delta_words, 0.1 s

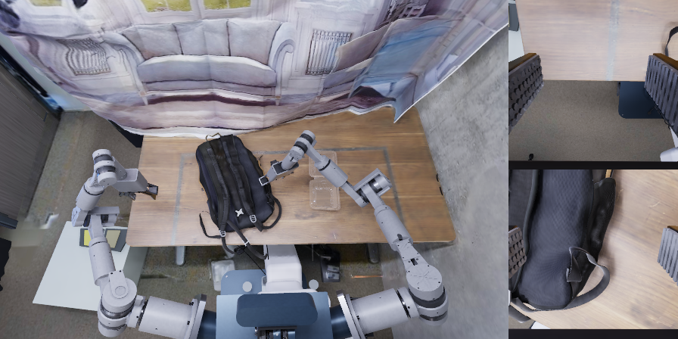R 63 1152 488, -20 97 12, 89 13 44, 81. L -426 1033 373, 0 100 0, 100 0 3, 67. Camera 1322, -1 91 42, 100 1 0

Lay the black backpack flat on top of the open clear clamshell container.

R left 56 down 4 near 23 tipaway 1 ccw 2 L open 3
